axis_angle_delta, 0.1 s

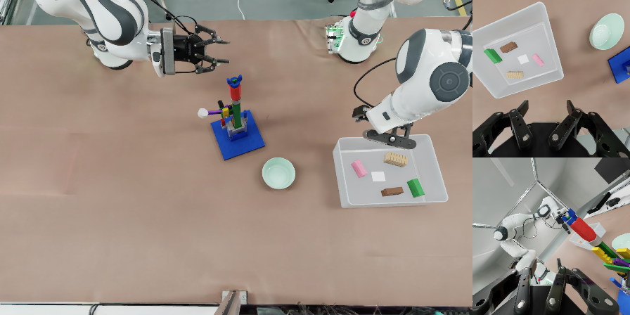R 286 -6 348, 9 100 -3, 67 -9 -74, 46. L 469 437 234, -25 4 -97, -26 -97 3, 85. Camera 871 50 1022, -35 -4 -94, 0 100 -4

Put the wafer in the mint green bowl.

right position: 0.0 0.0 0.0; gripper: 4.6
left position: 1.7 7.5 -6.0; rotation: 0.53 -0.06 -0.85 3.4
